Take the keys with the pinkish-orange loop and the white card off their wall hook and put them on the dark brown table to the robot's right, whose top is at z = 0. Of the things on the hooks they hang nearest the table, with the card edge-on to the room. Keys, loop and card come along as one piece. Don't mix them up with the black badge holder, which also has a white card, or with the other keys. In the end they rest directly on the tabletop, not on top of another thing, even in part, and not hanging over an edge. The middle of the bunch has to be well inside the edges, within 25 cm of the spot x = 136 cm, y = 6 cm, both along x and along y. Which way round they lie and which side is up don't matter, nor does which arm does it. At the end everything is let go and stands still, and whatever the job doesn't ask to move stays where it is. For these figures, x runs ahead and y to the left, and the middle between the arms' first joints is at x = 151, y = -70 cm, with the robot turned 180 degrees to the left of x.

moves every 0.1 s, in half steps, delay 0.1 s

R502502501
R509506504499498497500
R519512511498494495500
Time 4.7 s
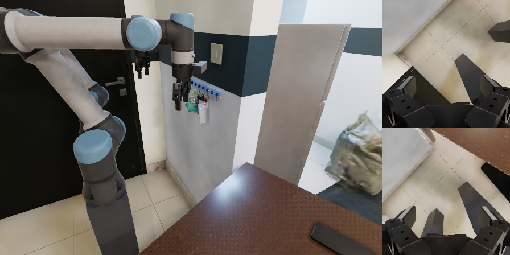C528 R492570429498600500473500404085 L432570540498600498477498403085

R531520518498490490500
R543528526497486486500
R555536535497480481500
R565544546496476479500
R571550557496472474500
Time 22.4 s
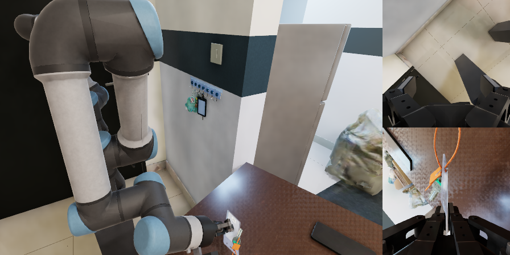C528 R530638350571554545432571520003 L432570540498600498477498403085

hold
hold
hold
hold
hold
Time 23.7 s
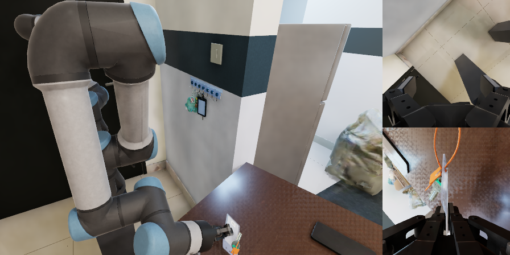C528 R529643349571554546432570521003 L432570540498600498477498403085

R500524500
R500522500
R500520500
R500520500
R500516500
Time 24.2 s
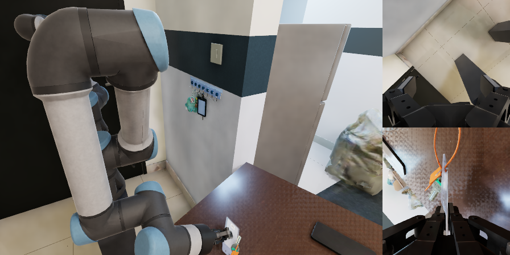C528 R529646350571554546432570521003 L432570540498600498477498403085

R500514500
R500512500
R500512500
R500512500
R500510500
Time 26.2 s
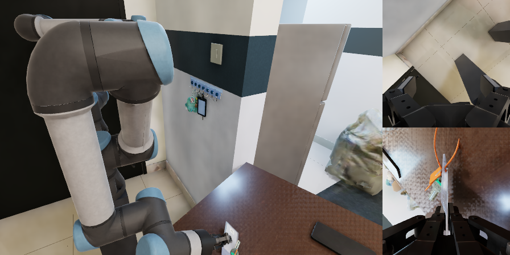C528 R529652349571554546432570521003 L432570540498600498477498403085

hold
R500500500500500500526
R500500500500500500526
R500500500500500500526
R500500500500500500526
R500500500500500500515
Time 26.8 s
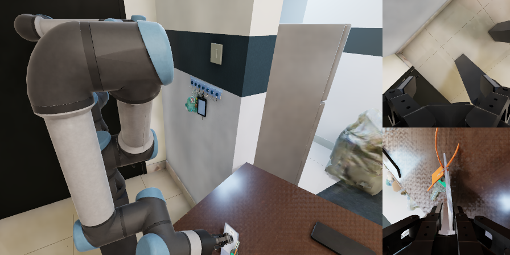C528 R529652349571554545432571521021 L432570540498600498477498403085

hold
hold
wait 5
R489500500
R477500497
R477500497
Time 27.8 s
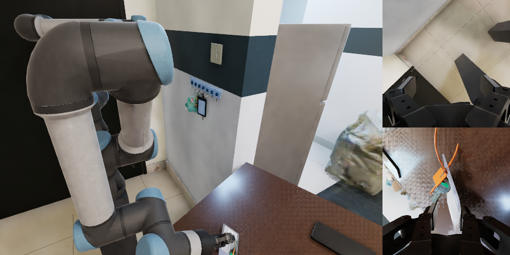C528 R529652349571554545432571521029 L432570540498600498477498403085

R469500495
R463500495
R465500496
R460498496
R459496495
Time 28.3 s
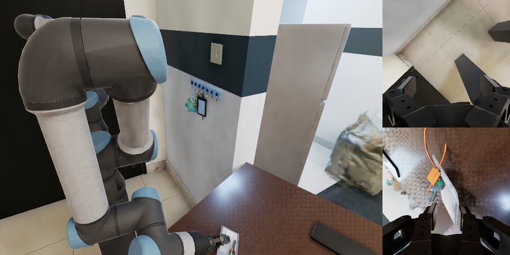C528 R524652349571554545433571522029 L432570540498600498477498403085

R463494495
R463486495
R465480496
R465474496
R470466498
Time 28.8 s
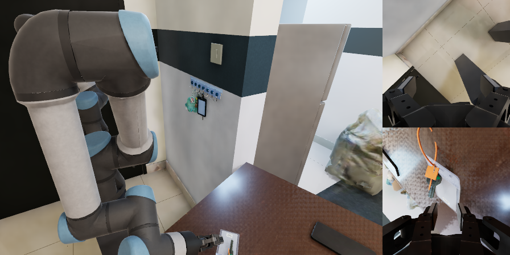C528 R519651348571554545433571522029 L432570540498600498477498403085

R475460498
R481456498
R483454499
R485452500
R487462501
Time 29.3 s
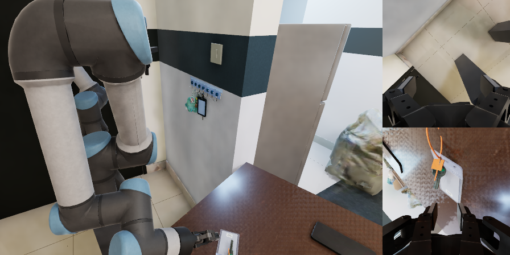C528 R516645347571554545433571522029 L432570540498600498477498403085

R491474500
R493484501
R496492500
R497496501
hold
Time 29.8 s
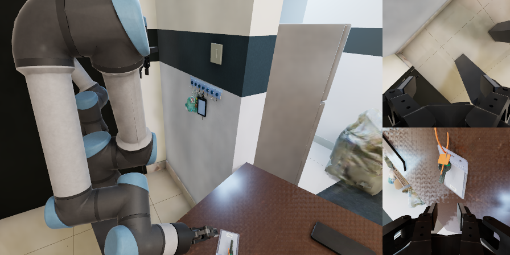C528 R515641347571554545433571522029 L432570540498600498477498403085

hold
hold
hold
hold
hold
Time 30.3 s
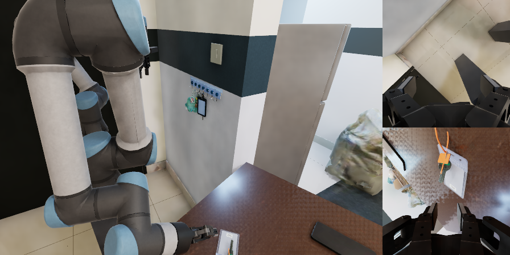C528 R515641347571554545432571521029 L432570540498600498477498403085

hold
hold
hold
hold
hold
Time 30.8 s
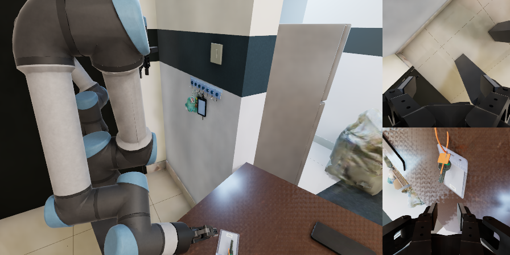C528 R515641347571554545432571521029 L432570540498600498477498403085

hold
hold
hold
hold
hold
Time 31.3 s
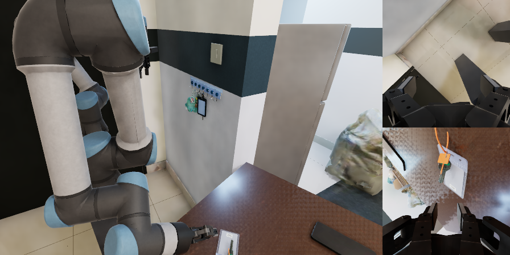C528 R515641347571554545432571521029 L432570540498600498477498403085

done
